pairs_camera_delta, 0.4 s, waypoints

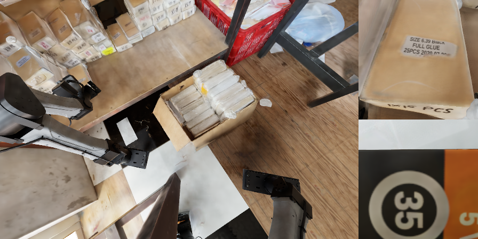R 8 552 596, -25 32 91, -18 -94 29, 98. L -526 -166 650, -48 -52 70, 80 -60 10, 98. Camera 777, -9 -27 -96

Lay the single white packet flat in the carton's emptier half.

R: position x=+0 y=+0 z=+0 | L: position x=+1 y=-15 z=+13 rotation rx=-1.5 ry=+1.7 rz=+2.1
